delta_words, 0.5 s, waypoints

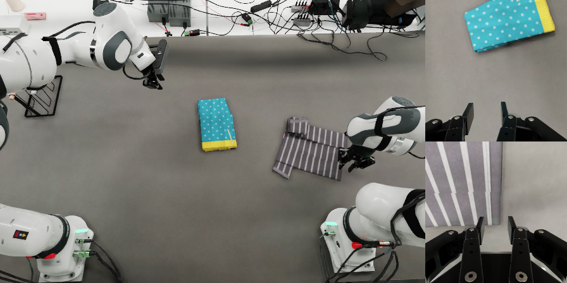R 548 993 308, -11 94 -31, 94 0 -33, 36. L -204 841 611, 25 97 0, -14 4 -99, 40. Camera 1043, 1 92 39, 100 -1 0

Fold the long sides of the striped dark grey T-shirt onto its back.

R right 1 down 18 away 2 tipaway 0 close 1 L left 2 up 2 near 2 tipaway 0 close 1
